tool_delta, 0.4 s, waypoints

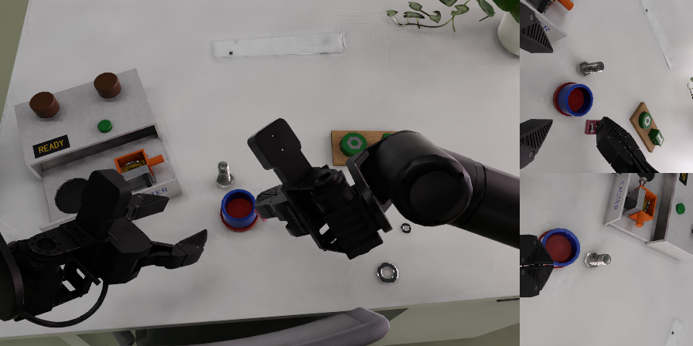R 11 673 305, -36 84 40, 75 0 66, 1. L -120 655 263, 46 70 54, 76 0 -65, 80. Camera 767, 0 88 47, 100 0 0

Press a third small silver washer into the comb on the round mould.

R497483499502501496499 L500500500500500500501
